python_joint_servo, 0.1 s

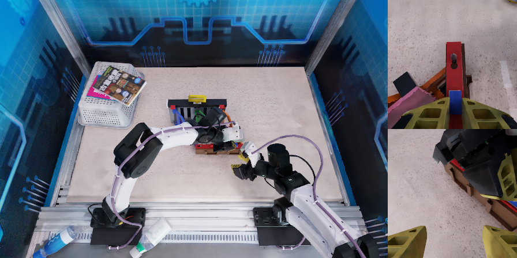R joints 19 39 12 -11 -32 -13, 188 -147 107, 45 72 -53, 78 -61 -16, 48. L joints -49 120 80 -9 27 32, 277 -142 80, 1 -73 -68, -100 2 -4, 9. Camera -151 12 970, 49 1 -87, 0 -100 -1
right.servo_j([0.328, 0.688, 0.208, -0.194, -0.557, -0.224])
right.gripper.move(0.048)
left.servo_j([-0.858, 2.091, 1.388, -0.164, 0.479, 0.564])
left.gripper.move(0.009)

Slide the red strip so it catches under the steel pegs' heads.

left.servo_j([-0.840, 1.978, 1.228, -0.157, 0.502, 0.582])
left.gripper.move(0.000)
